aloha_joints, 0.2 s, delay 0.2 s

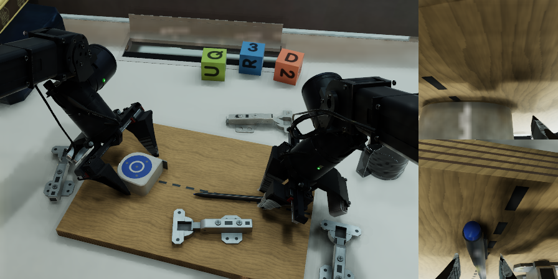R joints 16 122 93 -52 -28 105, 400 -102 33, -2 50 -87, -100 -3 1, 30. L joints -12 136 116 -72 34 -82, 425 110 34, -18 -55 -82, 95 -31 0, 87. Camera -29 -67 613, 68 9 -73, 13 -99 0
[-0.214, 2.382, 2.032, -1.248, 0.593, -1.437, 0.99, 0.277, 2.136, 1.629, -0.906, -0.492, 1.841, 0.34]

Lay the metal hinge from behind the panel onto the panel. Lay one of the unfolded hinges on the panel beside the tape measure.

[-0.212, 2.337, 2.164, -1.416, 0.561, -1.401, 0.95, 0.261, 2.102, 1.751, -1.065, -0.476, 1.765, 0.35]
